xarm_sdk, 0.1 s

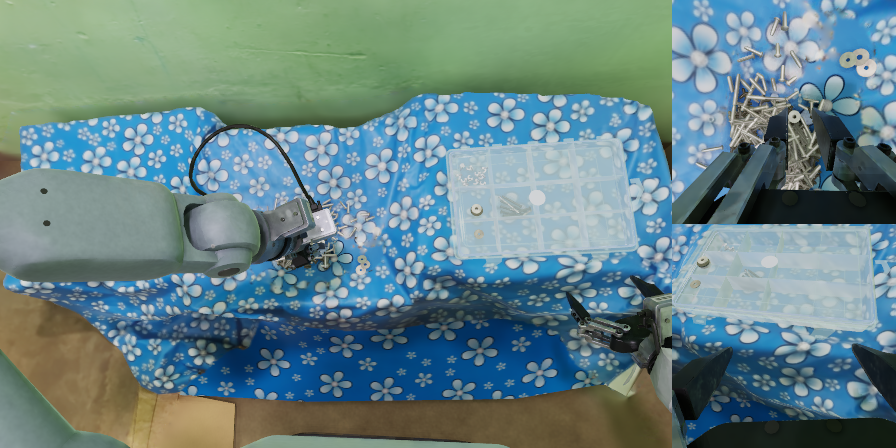R 294 -329 105, 78 22 -59, 26 -97 -3, 101. L 384 108 45, 25 -30 -92, -93 -35 -14, 21. Camera 140 2 873, 31 9 -95, 2 -100 -9
right.set_servo_cartesian([294.2, -329.2, 105.5, -177.0, -53.8, 12.4])
right.set_gripper_position(850)
left.set_servo_cartesian([384.3, 108.0, 45.5, -171.2, -21.7, -72.7])
left.set_gripper_position(176)

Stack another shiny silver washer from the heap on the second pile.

left.set_servo_cartesian([385.6, 115.1, 38.5, -171.0, -21.6, -72.9])
left.set_gripper_position(167)
